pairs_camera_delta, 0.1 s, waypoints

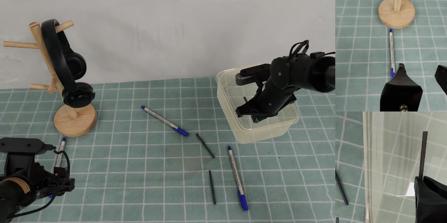R 230 14 721, -3 43 90, 96 -25 15, 4. L -245 129 593, 6 -5 100, 100 5 -6, 50. Camera 641, -4 -60 -80

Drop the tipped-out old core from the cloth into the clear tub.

R: position x=+2 y=-17 z=-4 rotation rx=+1.9 ry=+0.1 rz=+0.6 grip=+22 | L: position x=+0 y=+0 z=+0 rotation rx=-0.2 ry=+0.1 rz=-0.2 grip=-1
